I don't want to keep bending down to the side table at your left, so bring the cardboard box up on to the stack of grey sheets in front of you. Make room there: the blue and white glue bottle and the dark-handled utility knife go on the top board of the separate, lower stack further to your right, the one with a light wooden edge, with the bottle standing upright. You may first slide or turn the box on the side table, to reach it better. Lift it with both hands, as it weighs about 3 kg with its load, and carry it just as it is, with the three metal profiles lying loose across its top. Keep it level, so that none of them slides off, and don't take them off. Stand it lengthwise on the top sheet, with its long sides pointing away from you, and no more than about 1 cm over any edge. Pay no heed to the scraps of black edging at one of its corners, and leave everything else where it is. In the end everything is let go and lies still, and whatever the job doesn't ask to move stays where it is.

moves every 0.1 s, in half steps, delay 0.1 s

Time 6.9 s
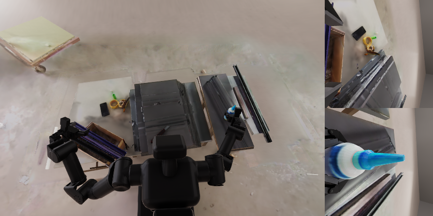C560 R649831427512550586599500486059e594786311 L369767367536558573590498457107e393770268

R500516500
R500510500
R502502502
hold
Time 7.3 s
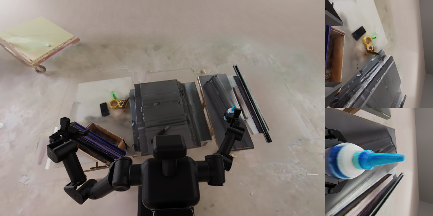C560 R649832427512550586599500486059e594786311 L369767367536558573590498457107e393770268

hold
hold
hold
R500502500500500500532
R500500500500500500532
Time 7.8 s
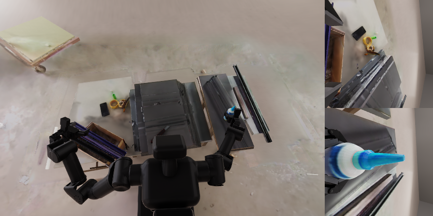C560 R649832428512550586599500486061e594786312 L369767367536558573590498457107e393770268

R500502498500500500527
R498502498500500500509
hold
hold
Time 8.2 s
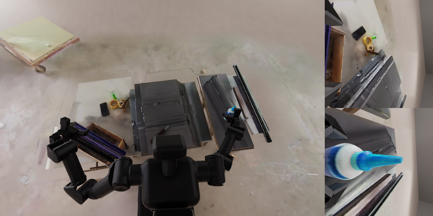C560 R649832428512550586599500487090e594786311 L369767367536558573590498457107e393770268

R500504498
hold
R497492485
R495480471
R492460440
R488446417
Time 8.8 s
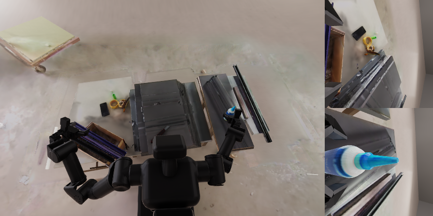C560 R649829423512550586599500486090e594788306 L369767367536558573590498457107e393770268

R468432407498488500500
R445424407496476499500e516508397
R415422432493456495500e548488413
R392428454487438492500
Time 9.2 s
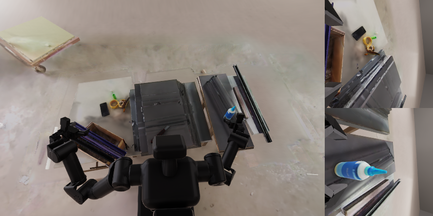C560 R639814406500551586600501500090e595791290 L369767367536558573590498457107e393770268

R378432468487430492500
R377434470487432492500
R373446469485432491500
R369452471487432492500
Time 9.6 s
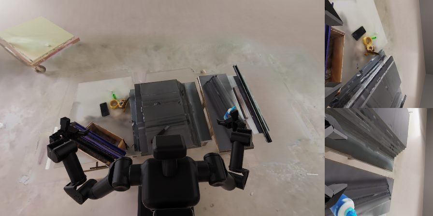C560 R610799398458560568585500553090e611782284 L369767367536558573590498457107e393770268

R368466468492432490500
R363474470496432487500
R361486469499434486492
R359492469500434488492
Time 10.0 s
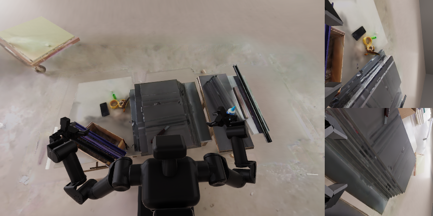C560 R581793392437567538550497587088e620774290 L369767367536558573590498457107e393770268

R358502466500436488490e504484560
R360506467502438488494e491492572
R357504468502438488492
R361504471502438488494
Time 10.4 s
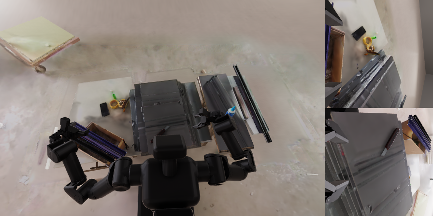C560 R552795384432573507506496600077e618771303 L369767367536558573590498457107e393770268

R361504471502436488492
R357504470502436488495
R357504472502438490493
R357504472502438490495
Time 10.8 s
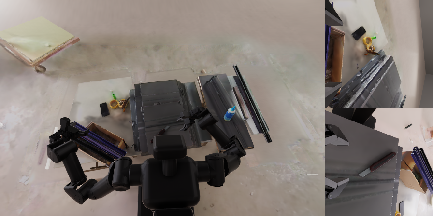C560 R527797377440578481466497594069e609771320 L369767367536558573590498457107e393770268

R372502475502444490493e411474598
R388500478503452492495e417464587
R426500491503468492500
R452500494501478494500
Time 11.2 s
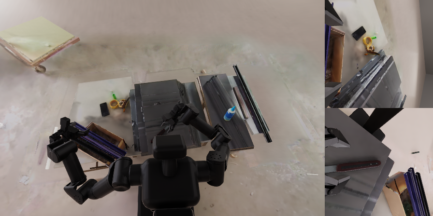C560 R501798371457581460432500573061e592767338 L369767367536558573590498457107e393770268

R480500500501490496500
R494500501e502482513
Re509484508
R505500505
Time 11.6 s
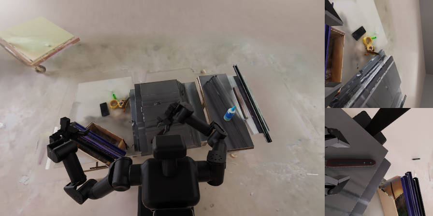C560 R498799371460581458429500570061e587765342 L369767367536558573590498457107e393770268

hold
hold
hold
hold
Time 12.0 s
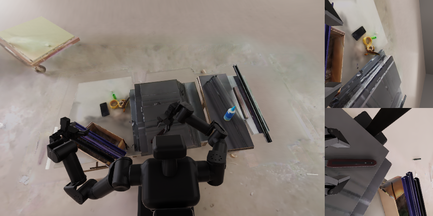C560 R498798371460582459429500570061e588765342 L369767367536558573590498457107e393770268

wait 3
R495514495
R488526490
R480546478500498500490
R471560468500498502490e494508497
R473554469498498502492e496504499
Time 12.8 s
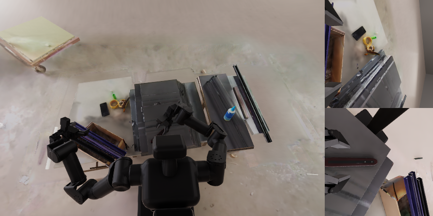C560 R494807368459582460429499571053e587766341 L369767367536558573590498457107e393770268

R485540479
R486528487
R485524483
R490514488500498500460
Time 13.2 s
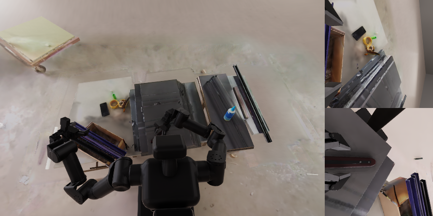C560 R492813365460582459429500570050e586767341 L369767367536558573590498457107e393770268

R495504493500498500460
R496500497500500500462
R496500497500500500476
R496500497500500500476
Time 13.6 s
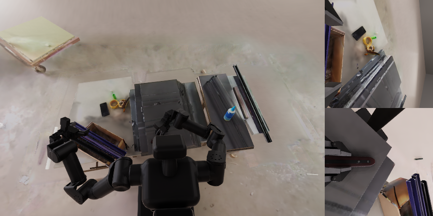C560 R492814365460582459429500570025e585768340 L369767367536558573590498457107e393770268

R496500497500500500476
hold
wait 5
R502484500
R506466499500504502490
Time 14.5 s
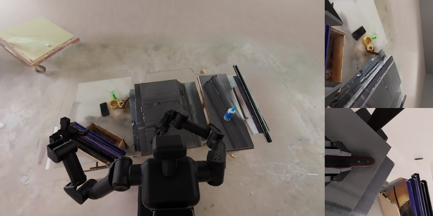C560 R491813364460582459429501570025e586768340 L369767367536558573590498457107e393770268

R525436507502510502490
R544416514502514500490
R585436525502532500490
R622466534502548500490
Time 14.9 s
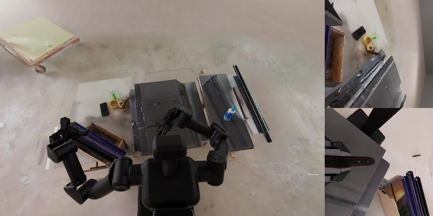C560 R500800366454582465438500579025e596765337 L369767367536558573590498457107e393770268

R644494534500550498490
R643500532500546498490
R643502532500546500490
R644502534500548500490
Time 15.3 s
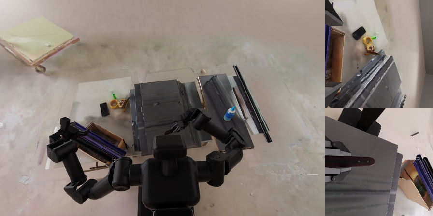C560 R528799373445581482469500595025e617760323 L369767367536558573590498457107e393770268

R647504532498548498490
R645502532498546498490
R645502532500546498490
R649504533500546498490
